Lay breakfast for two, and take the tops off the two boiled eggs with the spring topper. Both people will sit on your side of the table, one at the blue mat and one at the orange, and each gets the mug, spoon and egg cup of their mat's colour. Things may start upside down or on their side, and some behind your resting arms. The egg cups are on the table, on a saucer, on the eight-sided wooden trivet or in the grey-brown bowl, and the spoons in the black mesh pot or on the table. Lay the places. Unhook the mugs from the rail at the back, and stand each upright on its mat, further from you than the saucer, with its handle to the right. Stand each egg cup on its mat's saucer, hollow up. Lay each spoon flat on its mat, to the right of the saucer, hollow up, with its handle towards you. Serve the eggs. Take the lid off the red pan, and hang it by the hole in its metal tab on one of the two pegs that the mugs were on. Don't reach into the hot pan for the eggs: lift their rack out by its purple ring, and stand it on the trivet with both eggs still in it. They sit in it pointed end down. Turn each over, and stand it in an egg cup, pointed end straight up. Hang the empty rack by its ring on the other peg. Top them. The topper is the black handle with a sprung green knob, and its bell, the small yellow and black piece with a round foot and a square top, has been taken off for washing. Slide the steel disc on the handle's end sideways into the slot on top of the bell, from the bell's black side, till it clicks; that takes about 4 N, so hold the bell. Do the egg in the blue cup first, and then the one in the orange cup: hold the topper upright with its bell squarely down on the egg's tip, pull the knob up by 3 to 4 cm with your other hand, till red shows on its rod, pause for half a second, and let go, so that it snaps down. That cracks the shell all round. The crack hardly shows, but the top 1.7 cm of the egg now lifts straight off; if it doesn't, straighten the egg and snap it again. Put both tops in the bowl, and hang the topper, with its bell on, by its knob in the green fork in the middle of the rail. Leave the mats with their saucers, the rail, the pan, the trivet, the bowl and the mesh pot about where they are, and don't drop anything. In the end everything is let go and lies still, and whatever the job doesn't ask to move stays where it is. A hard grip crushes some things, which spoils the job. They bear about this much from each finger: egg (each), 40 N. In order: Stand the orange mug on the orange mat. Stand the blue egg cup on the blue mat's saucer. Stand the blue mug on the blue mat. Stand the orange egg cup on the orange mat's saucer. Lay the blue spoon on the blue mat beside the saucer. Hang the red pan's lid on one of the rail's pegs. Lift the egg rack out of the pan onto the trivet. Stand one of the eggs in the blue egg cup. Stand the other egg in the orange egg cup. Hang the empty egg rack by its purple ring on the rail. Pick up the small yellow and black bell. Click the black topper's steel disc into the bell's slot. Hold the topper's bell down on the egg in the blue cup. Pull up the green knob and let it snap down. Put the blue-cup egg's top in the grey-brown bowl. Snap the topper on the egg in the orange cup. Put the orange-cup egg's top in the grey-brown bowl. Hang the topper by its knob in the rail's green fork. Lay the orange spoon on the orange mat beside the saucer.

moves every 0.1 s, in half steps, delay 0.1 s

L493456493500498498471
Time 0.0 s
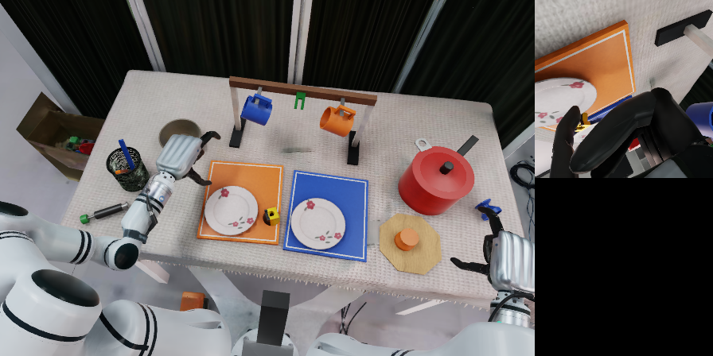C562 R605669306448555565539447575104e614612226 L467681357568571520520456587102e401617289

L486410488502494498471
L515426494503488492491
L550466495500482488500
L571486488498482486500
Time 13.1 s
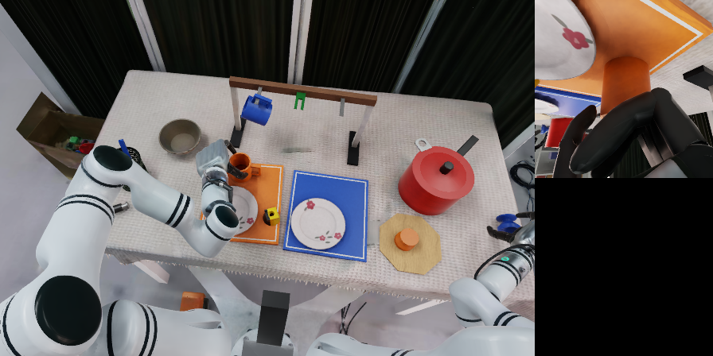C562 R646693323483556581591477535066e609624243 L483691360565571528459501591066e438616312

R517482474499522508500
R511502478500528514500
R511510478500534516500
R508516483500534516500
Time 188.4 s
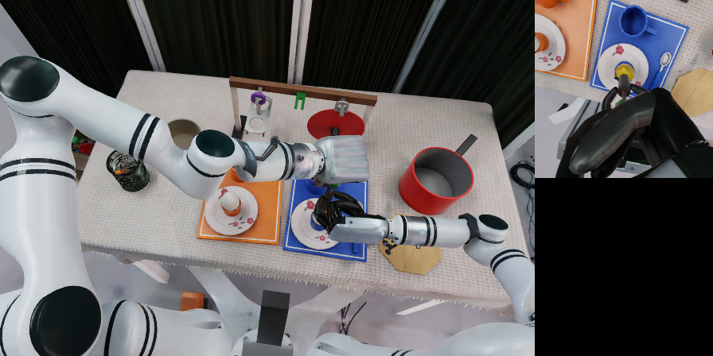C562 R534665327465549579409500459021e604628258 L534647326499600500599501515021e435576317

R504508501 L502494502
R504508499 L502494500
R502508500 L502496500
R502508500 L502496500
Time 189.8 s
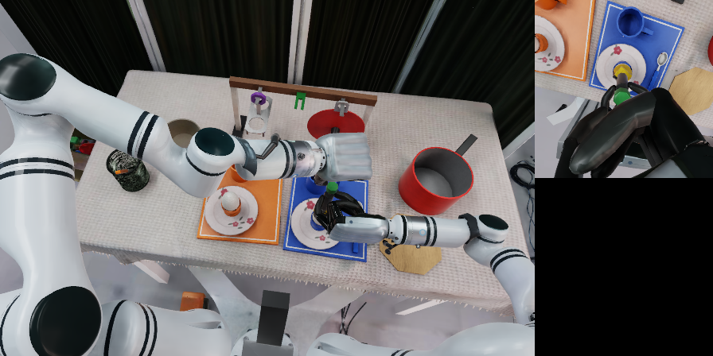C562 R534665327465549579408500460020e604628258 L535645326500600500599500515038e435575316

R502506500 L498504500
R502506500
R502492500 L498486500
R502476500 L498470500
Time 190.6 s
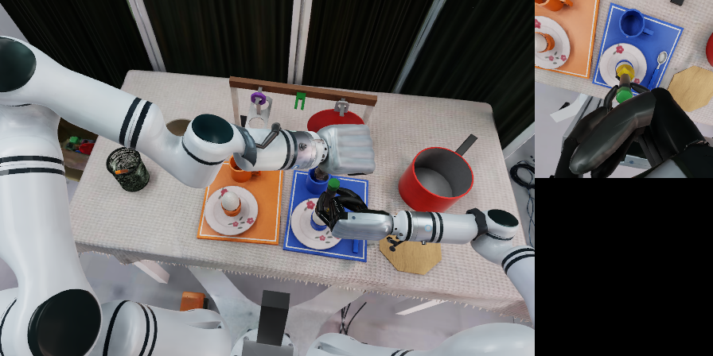C562 R535659327466551579408501460020e607624256 L535640326500600500599500516040e435568315

R498492500 L498552498492484497507
R517482479500492498490 L500546498491484495500
R539474458499486496490 L500558500489478493500
R531478463501488496490e515482490 L498550498492484497500
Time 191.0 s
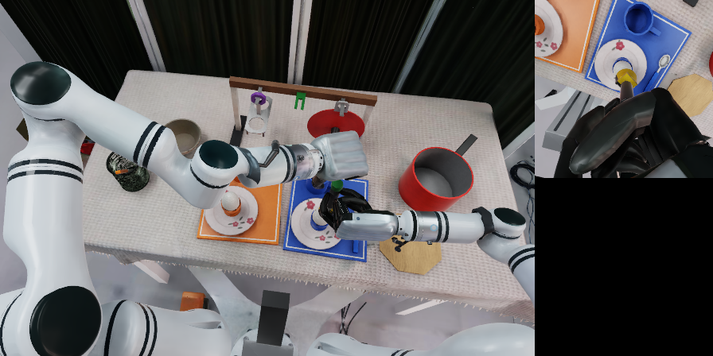C562 R537658324465552578410502457020e609622256 L534650327504600493595498531046e437580318

R531484463501488496490 L500546498492486497500
R540484454501484496490 L501550504491480495500
R544486454499484494490 L496554501492480497500
R521488475500490498490 L498554498492480497500
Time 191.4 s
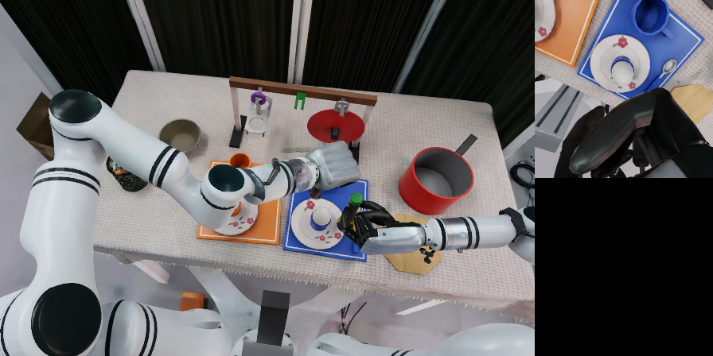C562 R545656316460554574414506449020e611618254 L534660327508599488590498543046e439593318

R503490492 L498554500490480497500
R497492496 L498552500490484497500
R495494497 L500528500495490497500
R496494499 L500524500496492499500
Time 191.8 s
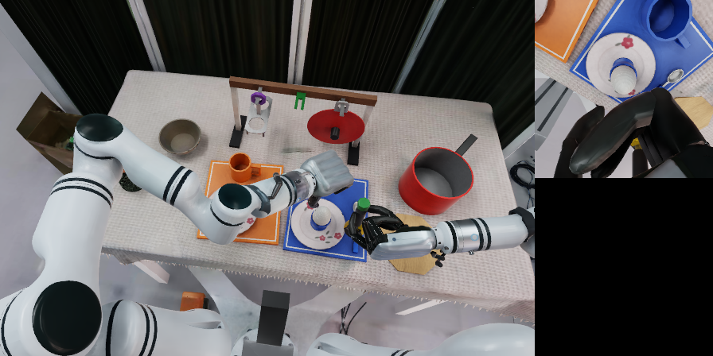C562 R547655314459555573415507447020e612616254 L533669327512598483585499553046e441604317

R498494498 L500524500496492499500
R498494498 L498526500496492499500
R498496500 L500520498496492499500
L500518498496494499500
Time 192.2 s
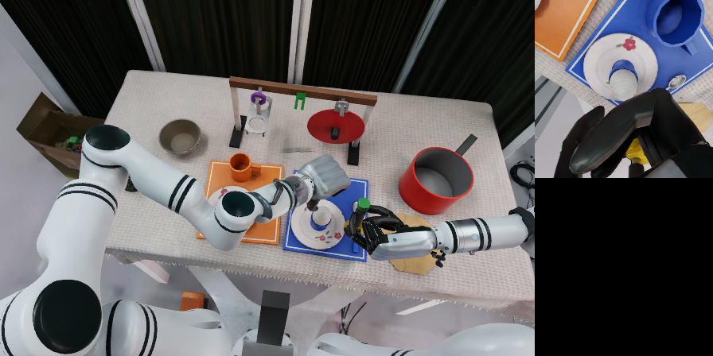C562 R547655314458554573416507447020e612616254 L533674327514597481581500558046e442608316

L500516500498494498500
L500516500498494498500
L500516498498494498500
L498514500
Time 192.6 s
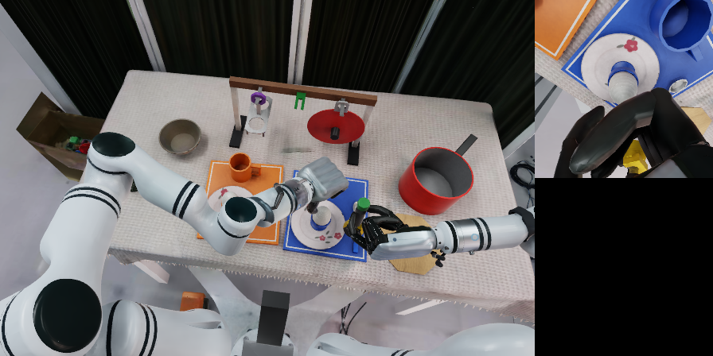C562 R547654314458554573416507447020e612616254 L533677327516597480579500562046e443612315

L500508500
hold
hold
hold
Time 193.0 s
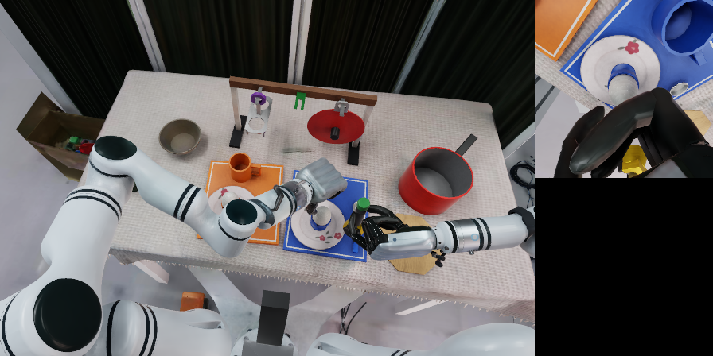C562 R547654314458554573416507446020e612616254 L533678327516597480578500563046e443613314

L505520493
L509540489498500500500
L506542487
L505532491
L503518495498500500460
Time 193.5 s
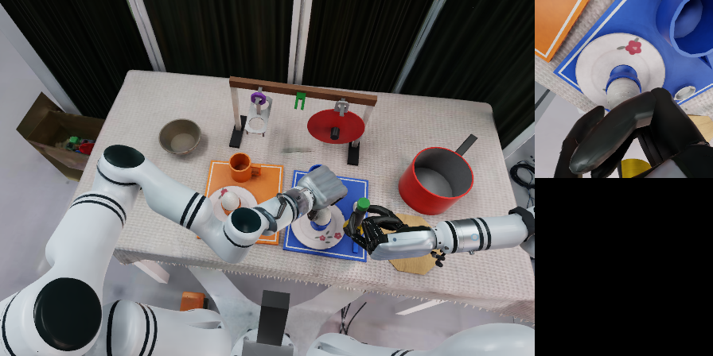C562 R547654314458554573416507446020e612616254 L534684326516597480578500563046e444617313

L502508498498500500460
L500500500500500500472
L500500500500500500472
L500500500500500500472
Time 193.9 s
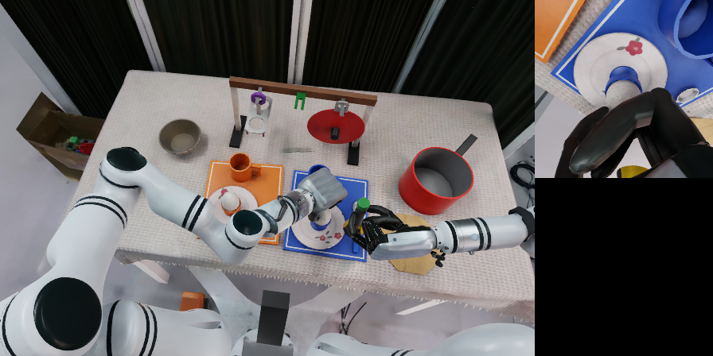C562 R547654314458554573416507446020e612616254 L535686326516596479578501563033e444618312

L496484503
L493470507
L481464521
L468466529
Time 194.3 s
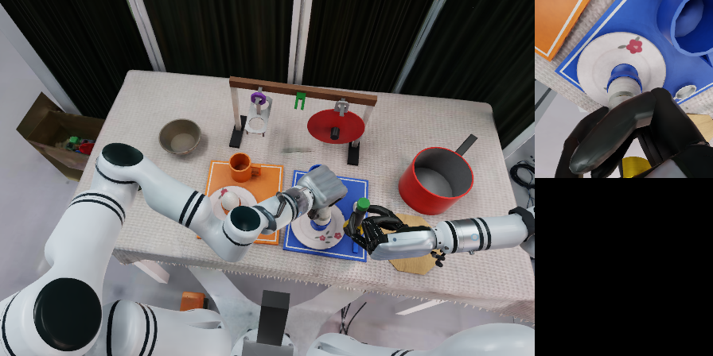C562 R547654314458554573416507446020e612616254 L534682326516596479578501562033e443615313

L477480521
L493492509
hold
hold
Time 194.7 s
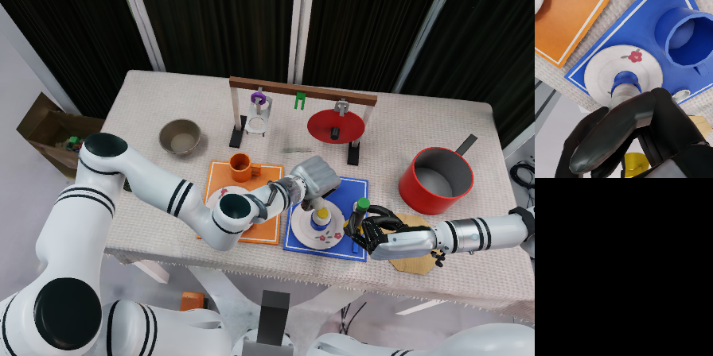C562 R547654314458554573416507446020e612616254 L530679329516596479578501563033e439611314

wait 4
L474502516501492496490
L447504529503482494490
L431510540503476494490
L461504524501486496490
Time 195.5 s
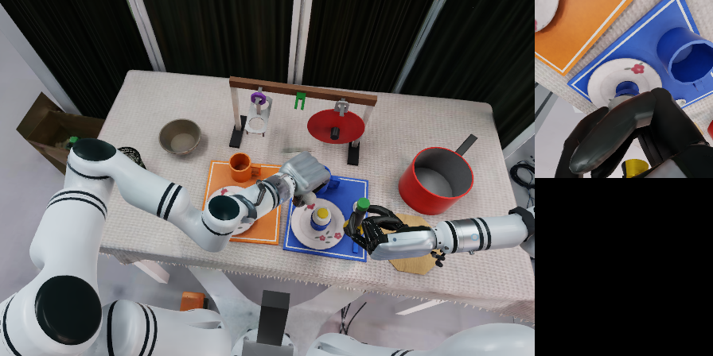C562 R547654314458554573416507446020e612616254 L524679333521596481573497569033e434613312

L459504524501488496490
L450504531503482492490
L431510542503478494490
L459504524502488498490
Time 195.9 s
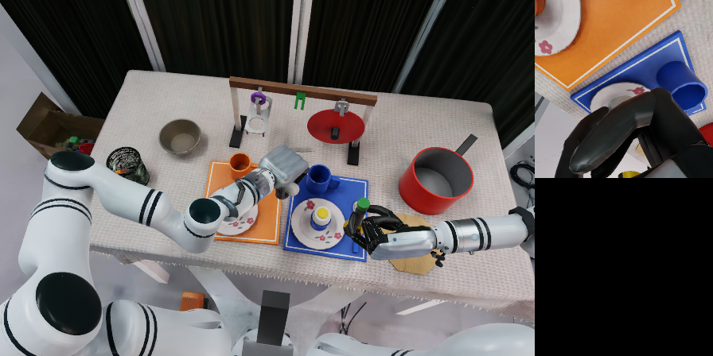C562 R547654314458554573416507446020e612616254 L514680339527595485564493577033e425616308

L461504522501486496490
L449504529501482492490
L432508537503478494490
L457504526504486497490
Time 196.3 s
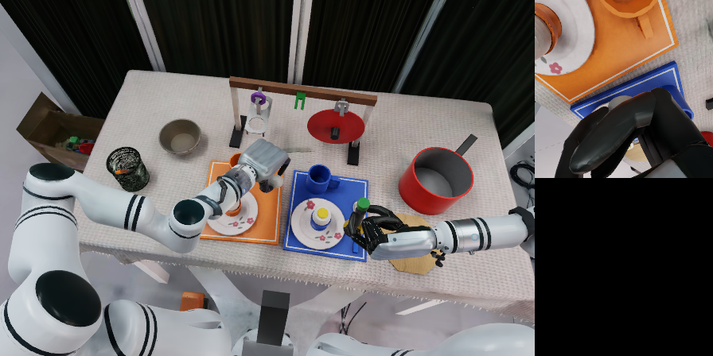C562 R547654314458554573416507446020e612616254 L505681345533594490554490583033e418617304

L459506524501486496490
L448506531501482494490
L431508542503478494490
L459502524503488495490
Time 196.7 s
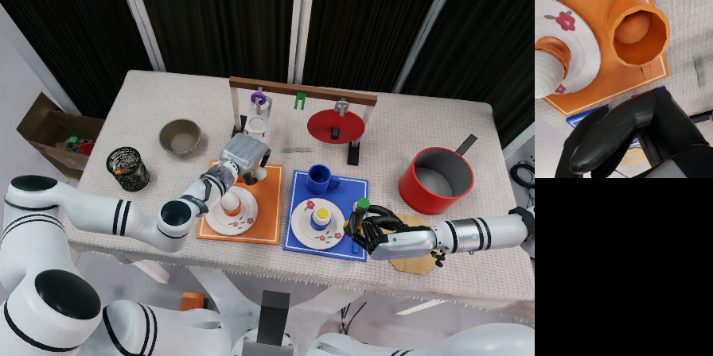C562 R547654314458554573416507446020e612616254 L495682351538593495544487589033e413618299

L459504524502486498490
L450506531501482494490
L433508541503478494490
L457504526501486496490
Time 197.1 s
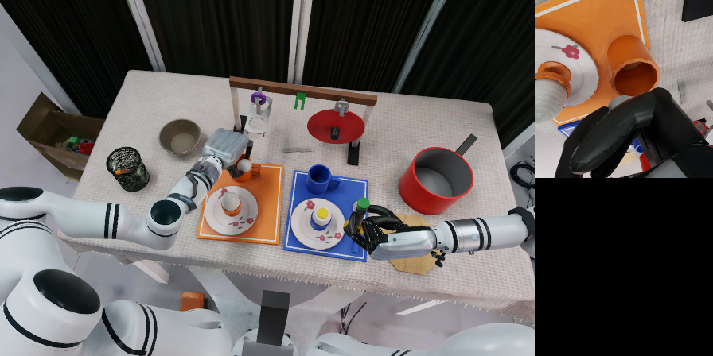C562 R547654314458554573416507446020e612616254 L485683356542591501533484593033e408619295

L461504525501486496490
L450508533501482492490
L433512541499478492490
L461506525499488496490
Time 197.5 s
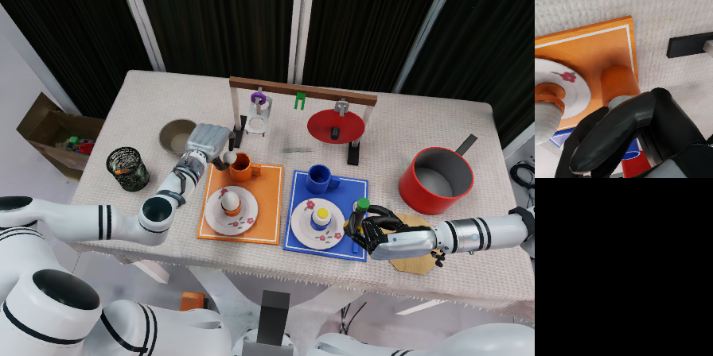C562 R547654314458554573416507446020e612616254 L476684363546589506520483596033e406620292

L461506525499486496490
L452510533499482492490
L435512543499478492490
L463508525499488496490
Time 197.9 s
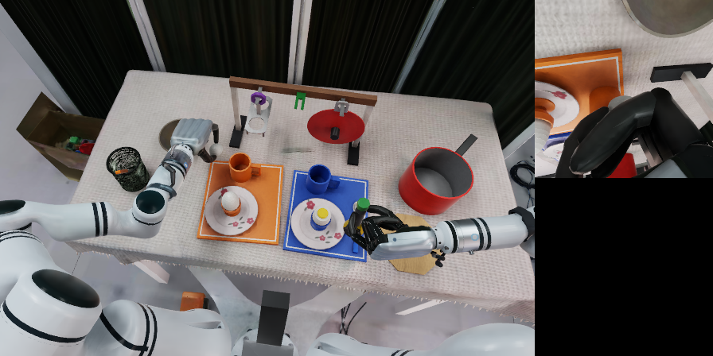C562 R547654314458554573416507446020e612616254 L466685369549587511508482598033e404620290

L463508525499486496490
L452510533499482492490
L437512541499478492490
L463508523499486496490
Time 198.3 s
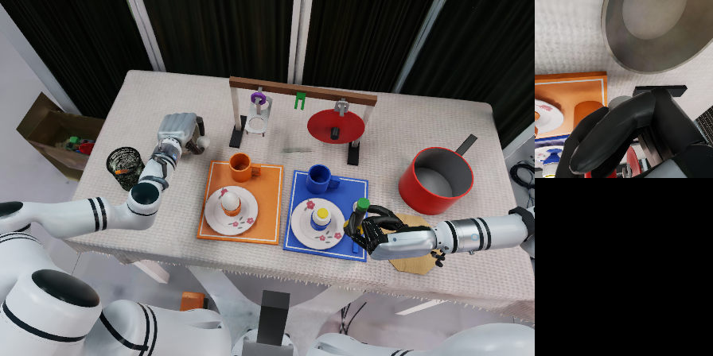C562 R547654314458554573416507446020e612616254 L457687376551585517496483598033e404620289

L465512523499486494490
L454518533497484492490
L445520538497480494490
L473510522499488496490
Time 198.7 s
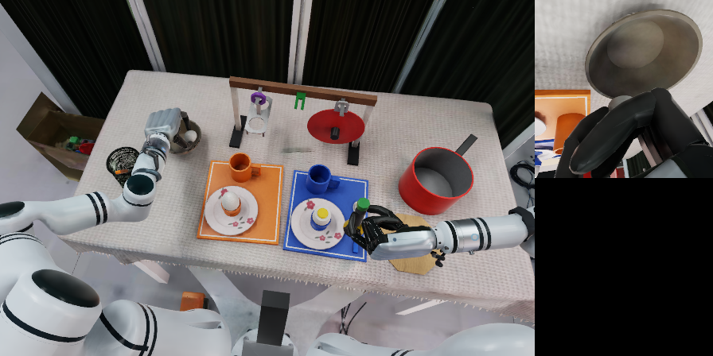C562 R547654314458554573416507446020e612616254 L447690382552583522484484597033e405621289

L484516512499492496490
L480522515499492494490
L476524515499492496490
L484518512
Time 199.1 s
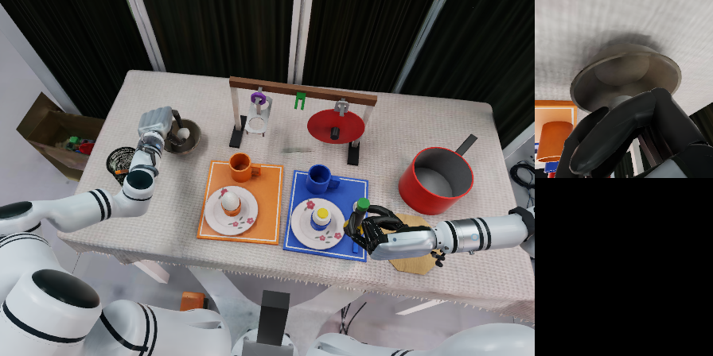C562 R547654314458554573416507446020e612616254 L442693386553581525477485596033e407623290

L489514510500496498490
L495514505
L500516502
L502516500
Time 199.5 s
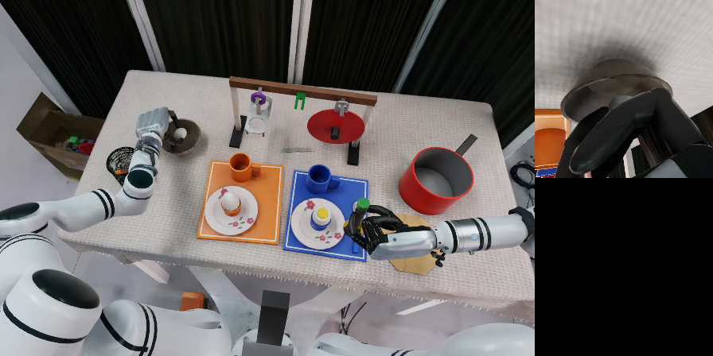C562 R547654314458554573416507446020e612616254 L440696388553581527474485596033e409625290

L500516500
L500516500
L500514498
L502508498500500500518
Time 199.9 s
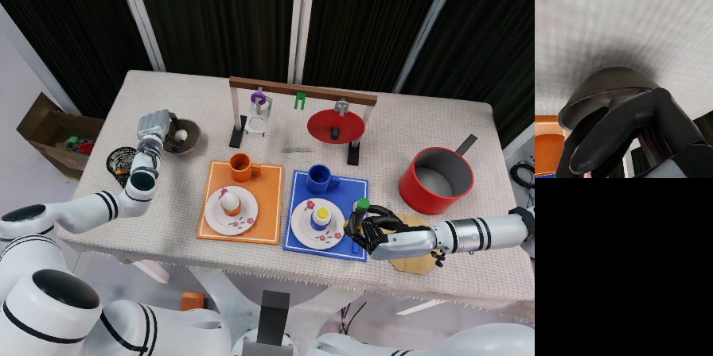C562 R547654314458554573416507446020e612616254 L440698388553580527474485595033e410626290

L502504498500500500518
L500502498500500500516
L500502500500500500505
hold
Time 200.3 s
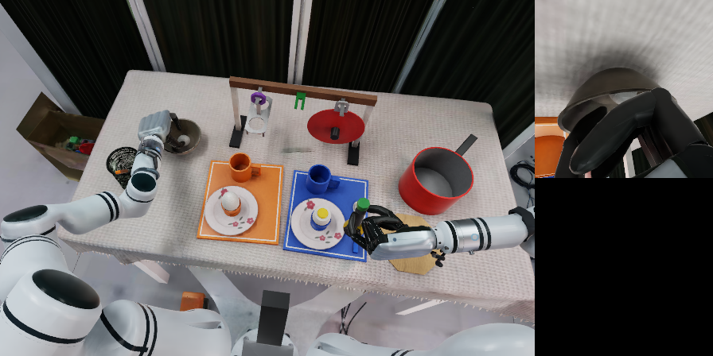C562 R547654314458554573416507446020e612616254 L440699388553580527474485596040e410627290

hold
hold
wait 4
L494474487501506504500
L488446473501514506500
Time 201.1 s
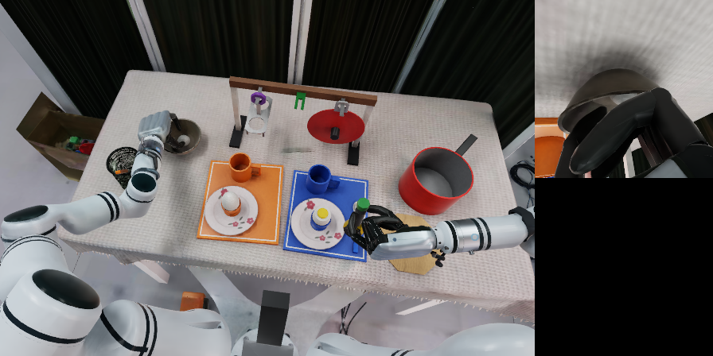C562 R547654314458554573416506446020e612616254 L441698387553581526476485596040e409626290

L481448478503510506500
L495456476503518510496
L518456467504530514500
L521452465506534515500
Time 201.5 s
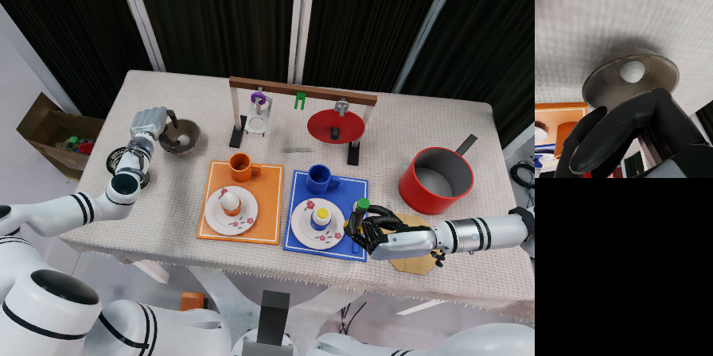C562 R547654314458554573416506446020e612616254 L441689382552583521489482598040e401618286

L522458467506534515500
L526460466504534516500
L526458466504534516500
L528458466506536515500
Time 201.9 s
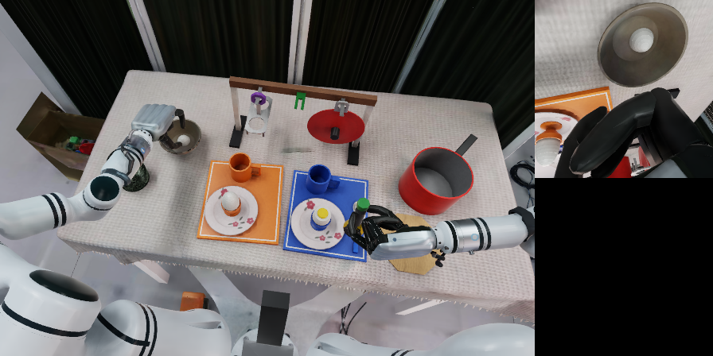C562 R547654314458554573416506446020e612616254 L447680375547587512515479597040e394609283

L526460468506536517500
L526458468506534517500
L526458468506534515500
R471500508500502500490 L523464473506530513500
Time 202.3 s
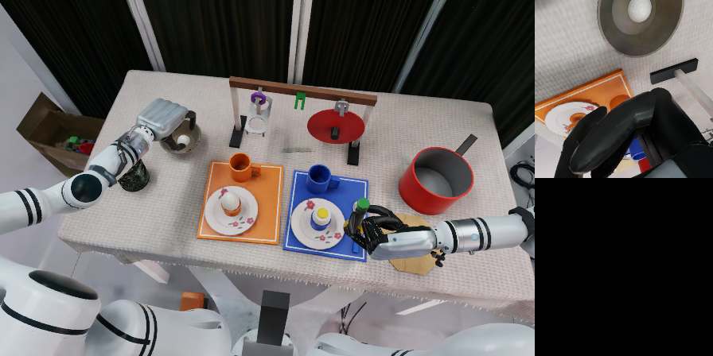C562 R547654314458554573416506446020e612616254 L453672368539592504541478589040e391601281

R444502518500504502490 L519468477506526513500
R436502521502506502490 L517472479504524512500
R436504521500506502490 L517472479504524512500
R433504523 L515472480506524511500
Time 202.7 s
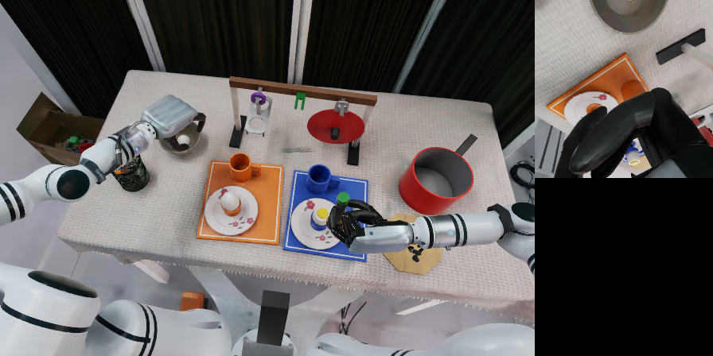C562 R536654317459553574414506449020e611619254 L458665363533594500558480579040e389596278

R434504521500504502490 L515472480508524511500
R432502521e479530509 L514472482510526517500
R432506521500504502490 L517472479508526515500
R435500525502506502490 L517472479506524511500
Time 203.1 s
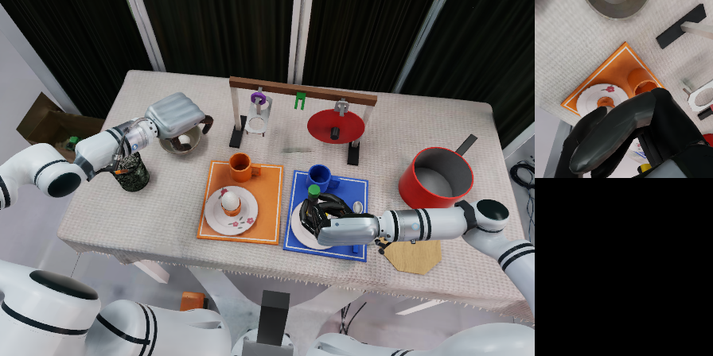C562 R523655321461553575413504451020e607623256 L461660359526596498572482568040e389587280

R435500523500506502490 L517472479506524513500
R432502521 L519470479506524513500
R434504519502504502490 L519472479506524511500
R432502519502504502490 L517472479506524511500
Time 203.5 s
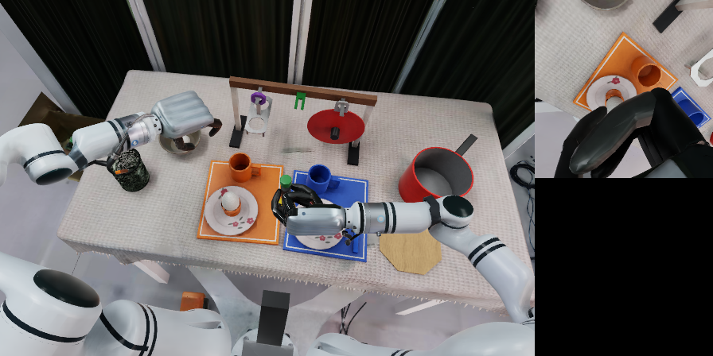C562 R509655326463552577411503454020e602628260 L466654354519598497583486554040e393574285

R430504520500504502490 L519472477506526511500
R432502521500504502490 L519472479506524511500
R434504519500504502490e458528520 L519472479506524511500
R438506519e458526520 L519472479505524509500
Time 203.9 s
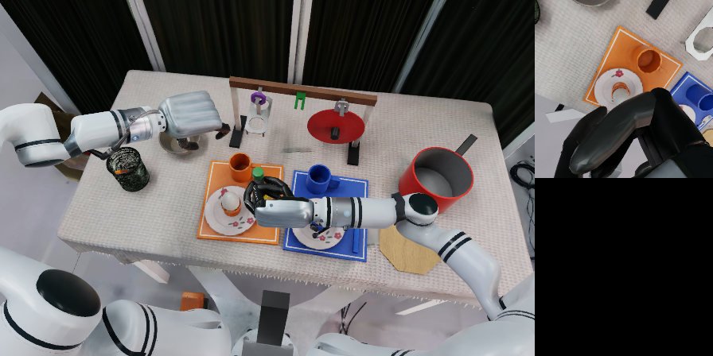C562 R495656330464552578410502457020e596632265 L470649350511599497592491539040e398564287

R450504519502504502490 L516476482505520507500
R466502515 L509482489503514508500
R471506512 L509484489503512506500
R475508509500502500490 L509484491503512506500
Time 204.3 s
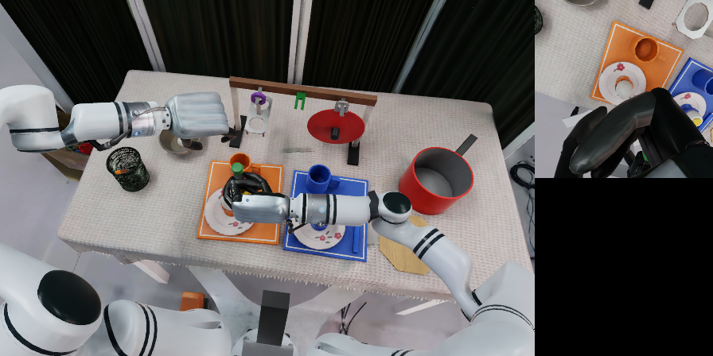C562 R486657333465551579409501459020e589636268 L473645346505600498596495527040e402558288

R477506507 L509486491503512506500
R481506507 L507488495505510503500
R485506506500502500490 L505490495503508504500
R487504506e498494512 L503492495501506504500
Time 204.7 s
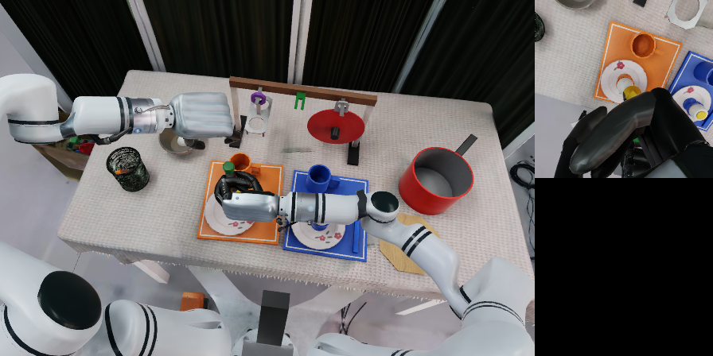C562 R482658335466551579409501460020e586637270 L475643344502600499598498520040e404555288

R486504504e498492514 L505490495503506504500
R488508504 L505490493502506502500
R493506505 L505492493500506502500
R494502501 L502496498
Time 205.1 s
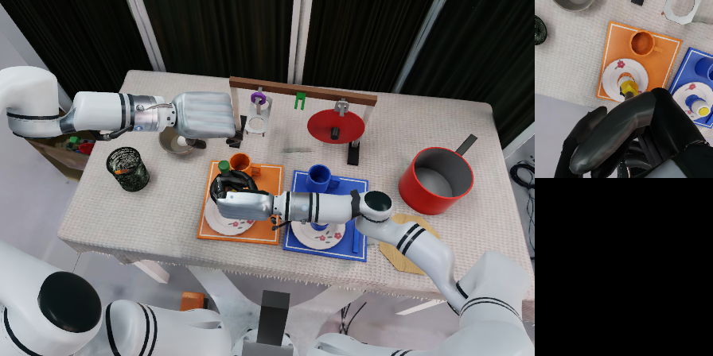C562 R479659336466551579408501460020e585637272 L476641343500600500599500516040e406553288

hold
hold
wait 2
R498510500500500502490 L507516479
R498520500501500504490 L516534457
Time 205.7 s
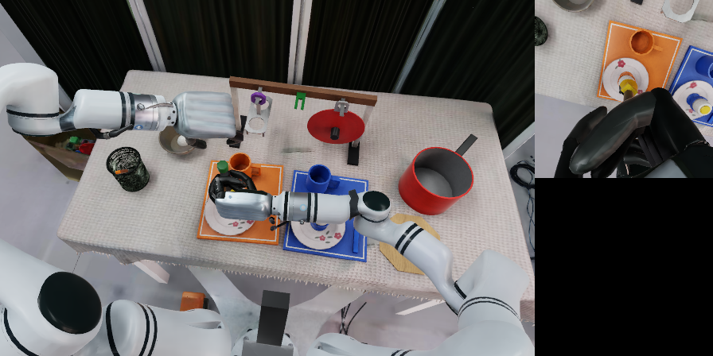C562 R479659336466551579408501460020e584637272 L476641343499600500599501515040e406553288

R500520500 L518542453
R500514502 L514540466
R500512502 L507538481
R500512500 L505536489
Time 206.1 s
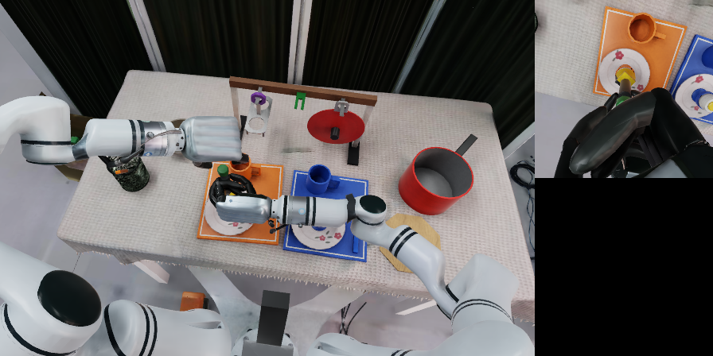C562 R479663336466550579408500460020e582639272 L479649336499600501599501514040e402558288

R500506500e505490509 L502532498
Re510486513 L502528500
R502504502 L500514500500500498460
R502504500 L500504500500500498460
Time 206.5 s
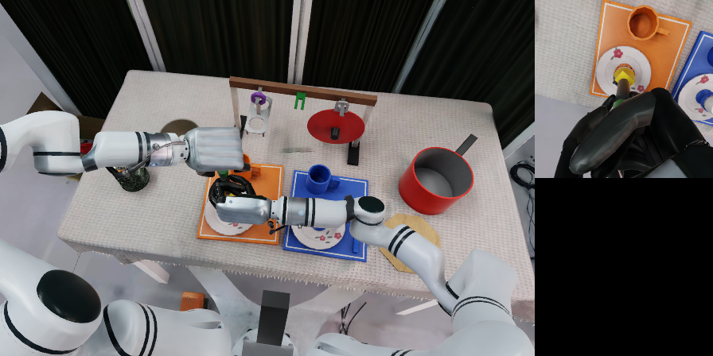C562 R478664336465550579408499460020e582638273 L479655335499600500599501514030e400564290

L502500500500500500483
L502500500500500500483
L502500500500500500483
R502504500 L502486500
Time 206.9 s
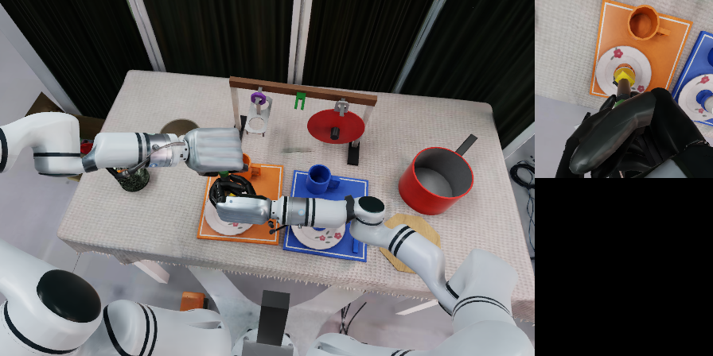C562 R479664336465550579408499460021e582638273 L479655335500600500599500515021e400564290

R502504500 L502474500
R500504500 L500470500
R500504500 L500482500
R500506500 L500486500
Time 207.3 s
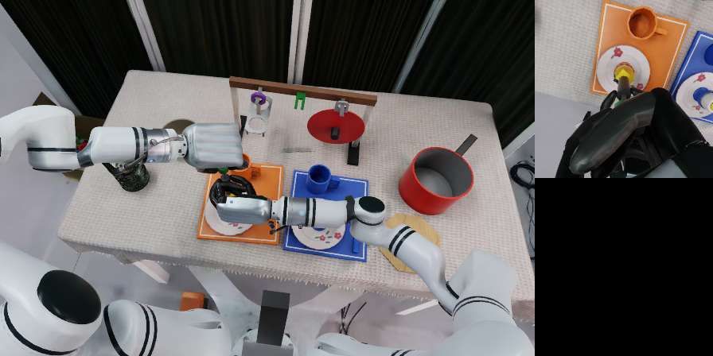C562 R479664336465550579408499460021e582638273 L479651335500600500599500515021e401560289

R500506500e505490509 L500486500
R500506500e506490511 L500482500
R502508502 L502482502
R502508502 L502482502
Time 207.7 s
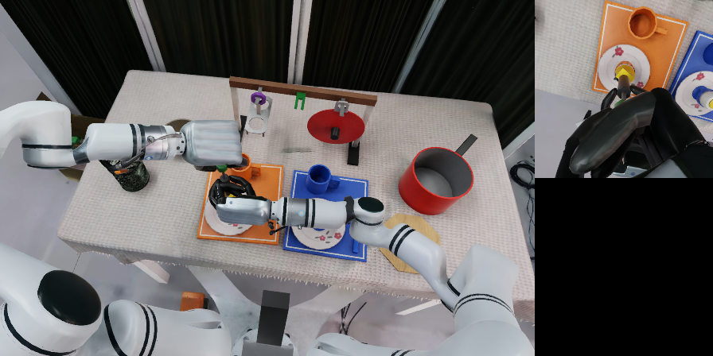C562 R478664336465550579408499460021e582637274 L479649335500600499599501515021e402558288

R502508502 L502482502
R502508502 L502488502
R502508502 L502494502
R502508502 L502496500
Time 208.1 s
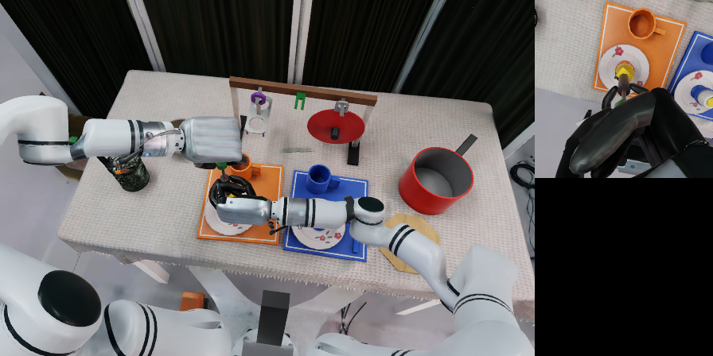C562 R478665336465550579408498460020e582637274 L479647335499600499599501515021e403556287

R502508502 L502496500
R502508502 L502496502
R502508502 L502496502
R502508502 L502496502
R502508502 L502496502
R502508502
R502508502
R502508502
R502508502 L502498500500500498528
R502508502 L500498500500500498528
R502508500 L500500500500500500519
R502508500 L494508499500498502505
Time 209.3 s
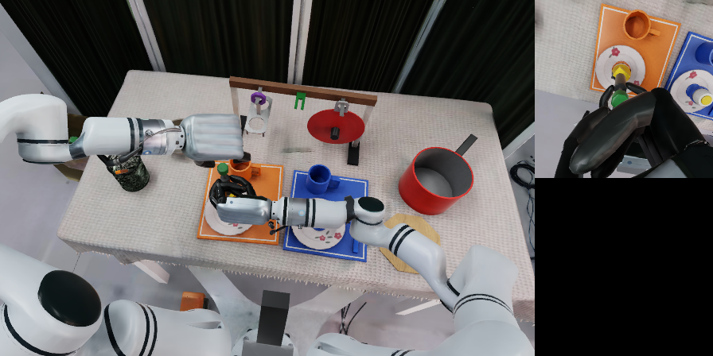C562 R479665336465550579408498460020e582637274 L480645335501600500599499514037e403556287

R502508500 L495506497
R500508500 L497504496
R500508500
R502492500 L500488500
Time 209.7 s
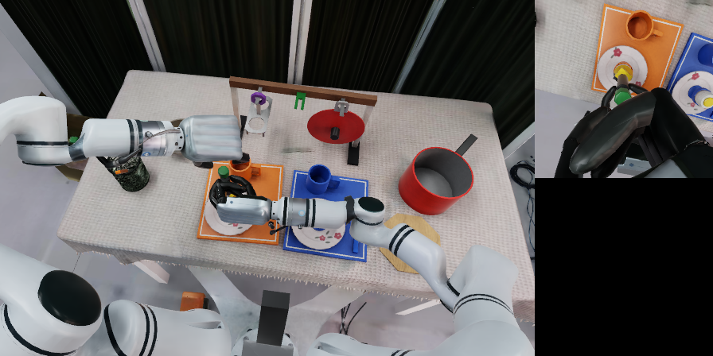C562 R479665336465550579408498460020e583637274 L479646335500600500599499515038e403555287

R502476500 L500472500
R502462502 L500462500
R501458504 L498462500
R528466510502508500490 L498478500
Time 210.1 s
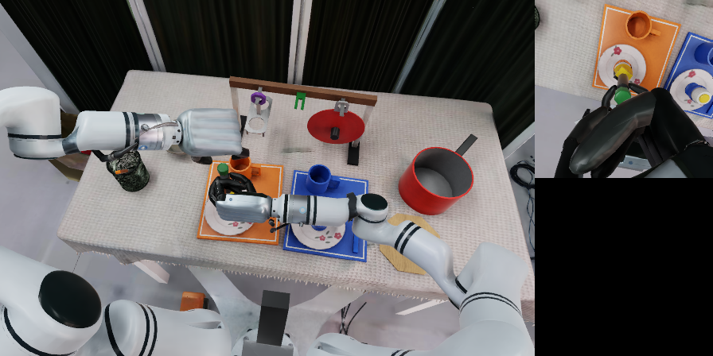C562 R479660336465551579408500460020e586635274 L479640335501600500599499515038e404552285

R555472519504516497490 L498492500
R549486520502514498490
R547490518502514498490 L498514502492494497511
R555490521502518498490 L496530503483488490511
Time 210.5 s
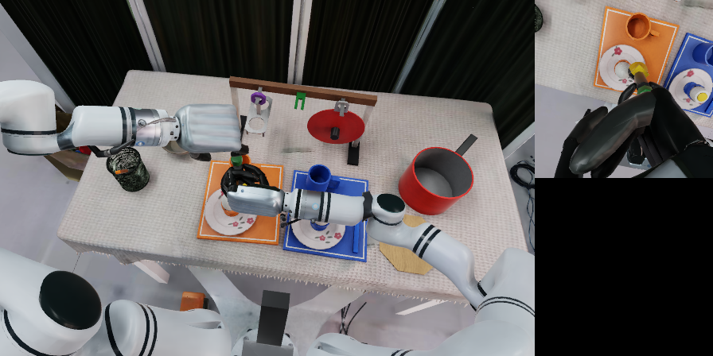C562 R487656338473550582405501468020e592632271 L479639335501600499599499516040e405550284

R560492524501518496490 L495532505483486490507
R555496533501520496490 L494532503480484489500
R553496545501524494490e513500480 L494534503480484487500
R546498544501522494490 L494532503482484488500
